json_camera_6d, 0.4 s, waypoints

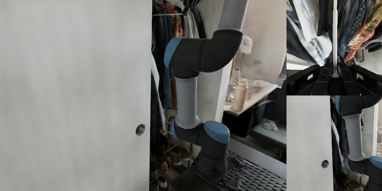R 215 -423 926, -36 64 68, 73 -26 63, 7. Camera 702, 0 -93 -38
{"arm": {"position": [0.215, -0.423, 0.926], "rotation": [-0.581, -0.723, 0.375, 0.730, -0.259, 0.632], "gripper": 0.007}}

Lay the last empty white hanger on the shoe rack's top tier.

{"arm": {"position": [0.372, -0.375, 0.880], "rotation": [-0.700, -0.656, 0.283, 0.592, -0.310, 0.744], "gripper": 0.000}}
